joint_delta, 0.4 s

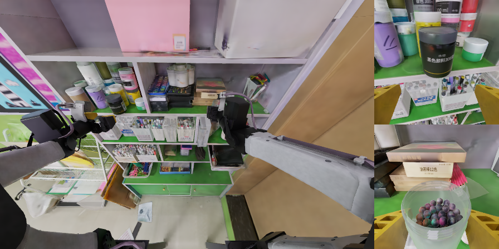R joints 16 89 59 18 17 2, 480 -148 324, 98 -1 -19, 0 -100 1, 63. L joints 35 91 56 23 46 7, 433 400 303, 97 -19 -16, -19 -98 3, 94. Camera 42 7 610, 74 0 -67, 0 -100 1

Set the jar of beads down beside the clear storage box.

R516474482507489499488 L500501501500500500500
